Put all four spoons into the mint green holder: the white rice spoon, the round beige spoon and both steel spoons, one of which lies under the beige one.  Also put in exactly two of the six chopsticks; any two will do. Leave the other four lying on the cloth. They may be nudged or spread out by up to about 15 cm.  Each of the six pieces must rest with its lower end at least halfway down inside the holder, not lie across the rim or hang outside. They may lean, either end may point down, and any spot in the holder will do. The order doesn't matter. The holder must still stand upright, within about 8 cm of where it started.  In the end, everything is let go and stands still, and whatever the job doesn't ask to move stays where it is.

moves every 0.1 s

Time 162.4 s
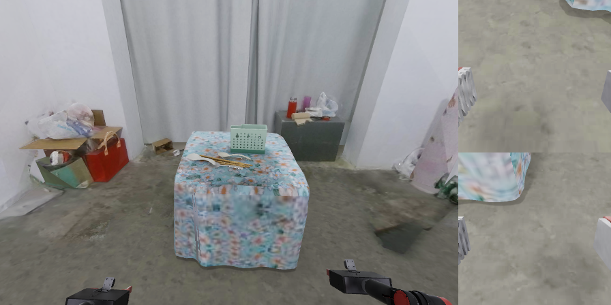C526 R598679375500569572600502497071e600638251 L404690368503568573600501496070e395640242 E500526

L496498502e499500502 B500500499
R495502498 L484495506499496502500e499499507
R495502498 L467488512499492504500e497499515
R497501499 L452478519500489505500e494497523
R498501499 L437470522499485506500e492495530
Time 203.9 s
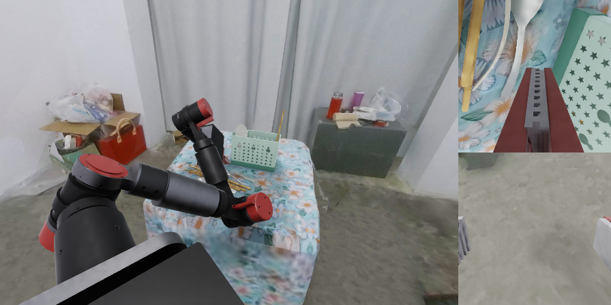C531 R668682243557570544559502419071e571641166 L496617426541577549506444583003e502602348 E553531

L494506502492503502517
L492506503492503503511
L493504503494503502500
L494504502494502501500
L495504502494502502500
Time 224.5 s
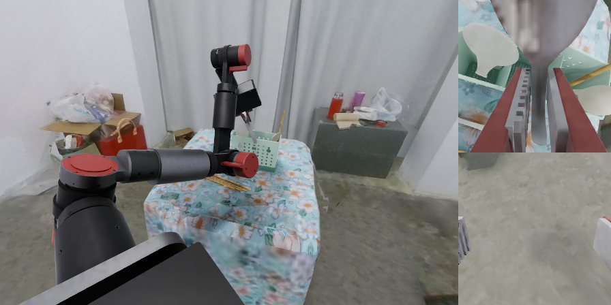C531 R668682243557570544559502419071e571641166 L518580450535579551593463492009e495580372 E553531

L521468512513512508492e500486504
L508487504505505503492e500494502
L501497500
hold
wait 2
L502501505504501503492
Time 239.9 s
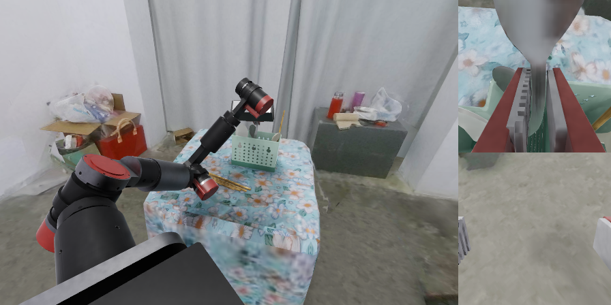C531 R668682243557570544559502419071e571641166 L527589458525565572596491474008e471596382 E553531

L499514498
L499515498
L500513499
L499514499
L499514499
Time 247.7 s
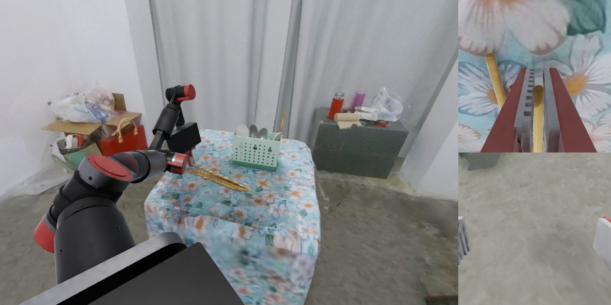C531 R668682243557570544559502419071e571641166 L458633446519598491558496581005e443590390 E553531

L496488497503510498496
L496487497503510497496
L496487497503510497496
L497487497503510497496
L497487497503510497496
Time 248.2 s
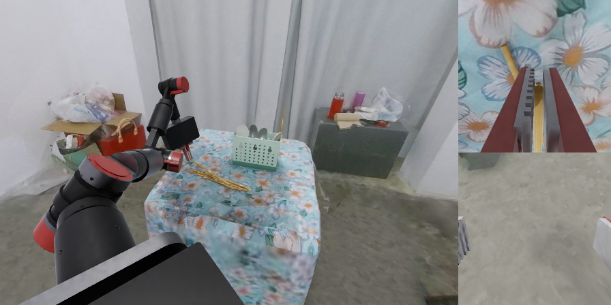C531 R668682243557570544559502419071e571641166 L456626445523597493572488568005e440588390 E553531

L496487497503510498496
L496487497503510498496
L498492498501506498496
L499498500
hold
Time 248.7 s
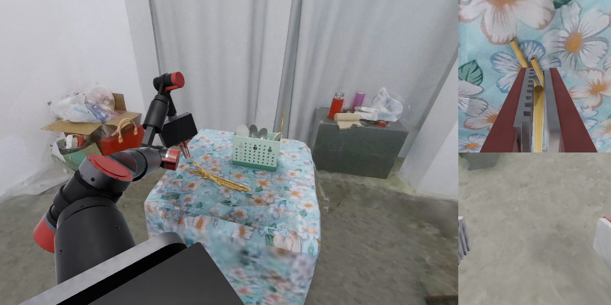C531 R668682243557570544559502419071e571641166 L455622444525597493579484560005e438587391 E553531

hold
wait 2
L509495506504503500496e505501500
L533481522516513500496e517497502
L564457539530524500496e532491504
L592426546541532500496e543482504
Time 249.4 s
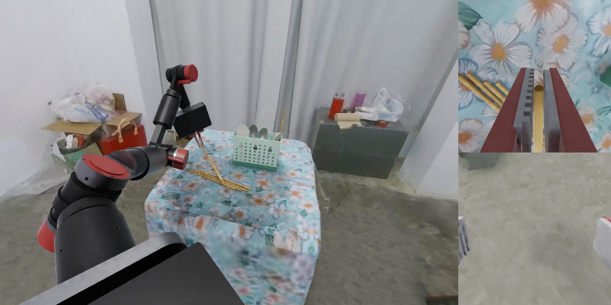C531 R668682243557570544559502419071e571641166 L474609456526595517591470529005e447584391 E553531

L614392540550538500496e550473503
L617368519553537500496e550467500
L568416504531520499496e529479499
L558417490528517499496e524479497
L567399480536521500496e528475496
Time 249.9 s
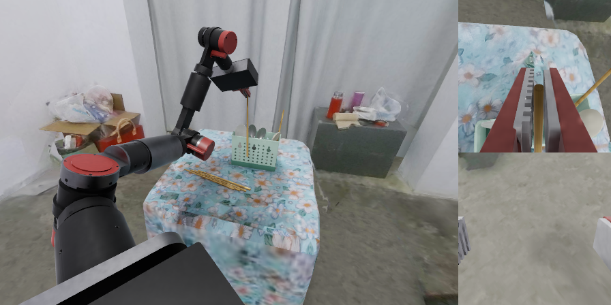C531 R668682243557570544559502419071e571641166 L521555460549563561587475457005e465572391 E553531

L551418478528515498496e521480496
L518467490510505499496e508492498
L502494498
hold
hold
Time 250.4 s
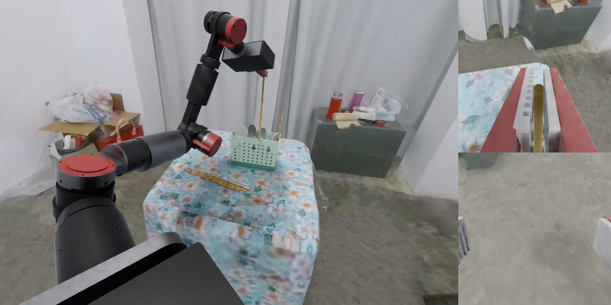C531 R668682243557570544559502419071e571641166 L529541456555552565582482445005e471568390 E553531

hold
L505500503502498501496
L510500507504496503496
L512500507504496503496
L513500507504496503496
L512499507504496503496
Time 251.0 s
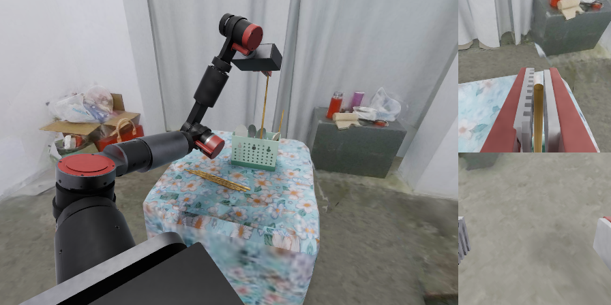C531 R668682243557570544559502419071e571641166 L534541460548550572586490450005e473567389 E553531

L510499506504496502496
L511500506504496502496
L512502507504496502496
L512502507503496502496
L512502507503496503496
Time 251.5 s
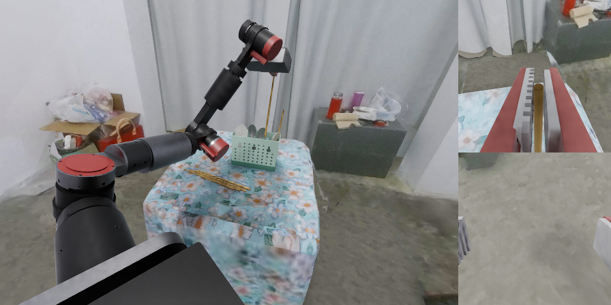C531 R668682243557570544559502419071e571641166 L540542463540547579590497456005e477567387 E553531

L512502507504496503496
L511501506504496502496
L506507503502497501496
L502512500
L500514499
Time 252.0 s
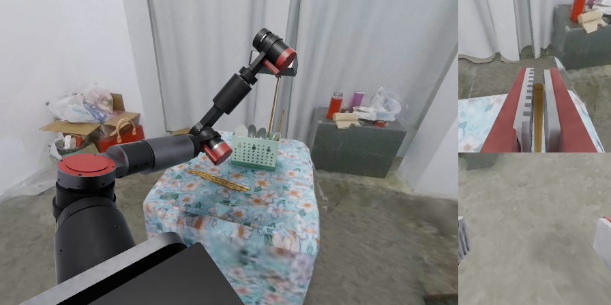C531 R668682243557570544559502419071e571641166 L544544465536544583592501460005e480568386 E553531

L499515499
L499515499e502517497
L499514499e502516496
L499515499
L500512499
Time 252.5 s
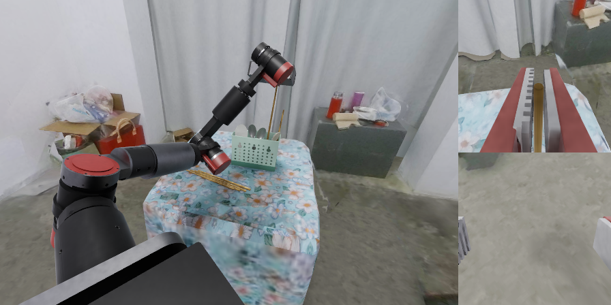C531 R668682243557570544559502419071e571641166 L544552464535544583592501460005e479576385 E553531

L499511500
L499513499
L499515499
L500515499
L499515499
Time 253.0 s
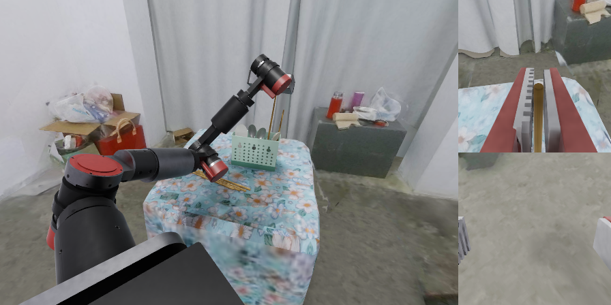C531 R668682243557570544559502419071e571641166 L544559463535544582592501460005e478581385 E553531

L499515499
L499515499
L500511499
L500512499
L499513499
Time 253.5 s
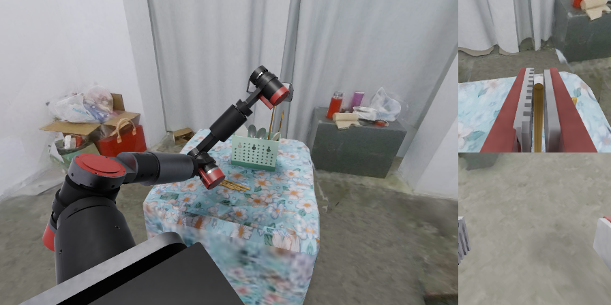C531 R668682243557570544559502419071e571641166 L543565463535544582592501460005e476587384 E553531

L499515499
L499515499
L499515499
L499515499
L499514499
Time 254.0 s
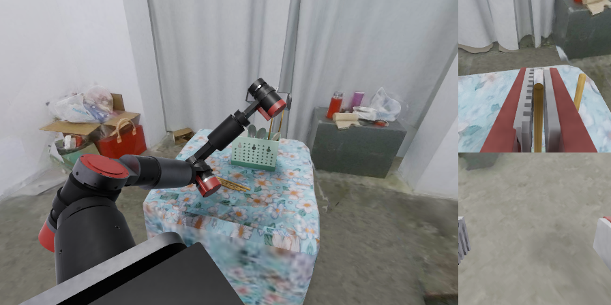C531 R668682243557570544559502419071e571641166 L543573462535544582592501460005e474592383 E553531

L499511500
L500506500
L500504500
L500502500500500500522
L500501500500500500522
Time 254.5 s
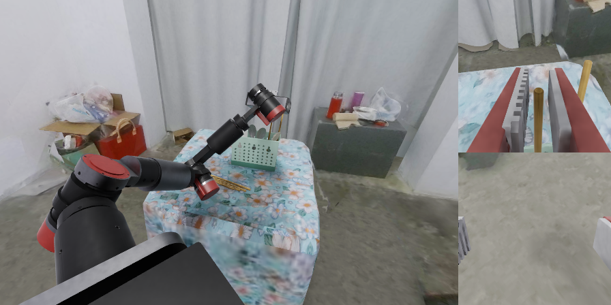C531 R668682243557570544559502419071e571641166 L543575462535544582592501460017e473595382 E553531

L500500500500500500515
hold
hold
hold
hold
L498497495
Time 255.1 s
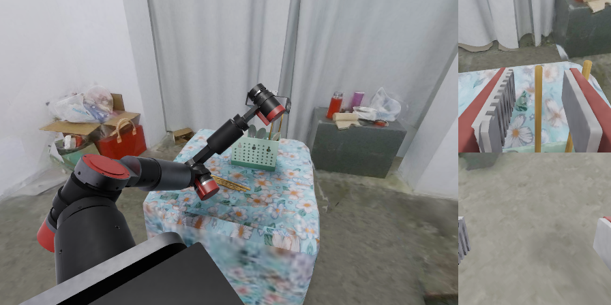C531 R668682243557570544559502419071e571641166 L543575462535544582592501460026e473595382 E553531

L496494491
L495493489
L496492489
L498492489
L498492489
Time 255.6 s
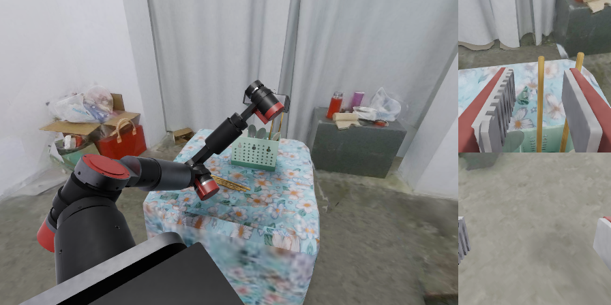C531 R668682243557570544559502419071e571641166 L540572457535544583592501461026e473595382 E553531

L497492489
L498493491
L498494491
L498493489
L497492489
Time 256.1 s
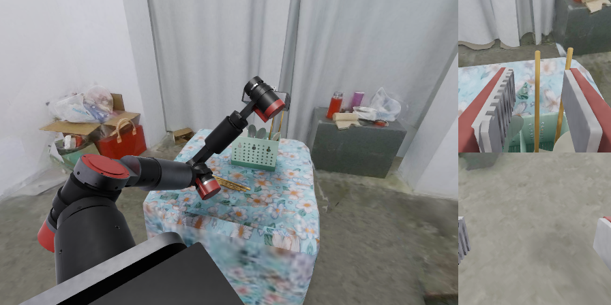C531 R668682243557570544559502419071e571641166 L539569451535545583592501461026e474594382 E553531

L497492489
L498493491
L500497496
L500499499
hold
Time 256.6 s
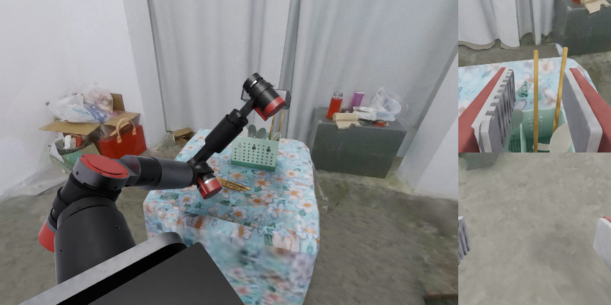C531 R668682243557570544559502419071e571641166 L538566448535544583592501461026e475593382 E553531

hold
hold
hold
hold
hold
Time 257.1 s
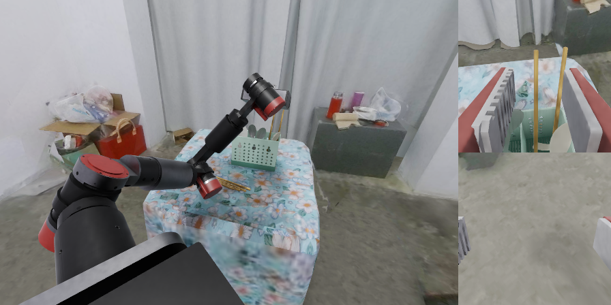C531 R668682243557570544559502419071e571641166 L538566448535544583592501461026e475593382 E553531

hold
hold
hold
hold
hold
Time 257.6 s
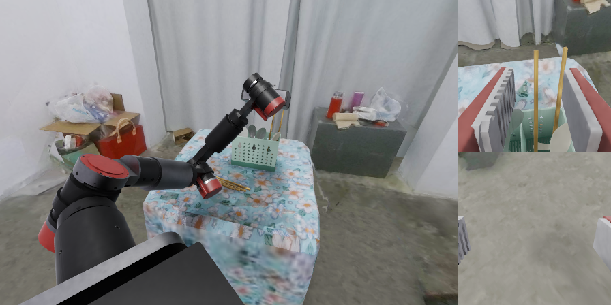C531 R668682243557570544559502419071e571641166 L538566448535544583592501461026e475593382 E553531

done
